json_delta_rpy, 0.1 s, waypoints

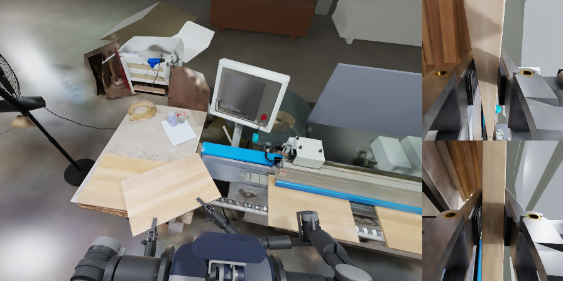R 413 123 147, 62 78 0, 0 0 100, 15. L 275 345 148, 100 9 -1, 1 0 100, 15. Camera -54 42 1288, 63 3 -78, 8 -100 2

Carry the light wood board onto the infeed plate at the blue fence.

{"right": {"position": {"x": 1.2, "y": -14.9, "z": 0.0}, "rotation": {"roll": -0.1, "pitch": -0.1, "yaw": 1.2}, "grip": 0.00}, "left": {"position": {"x": 0.8, "y": -10.0, "z": 0.0}, "rotation": {"roll": 0.3, "pitch": 0.2, "yaw": 1.6}, "grip": 0.00}}
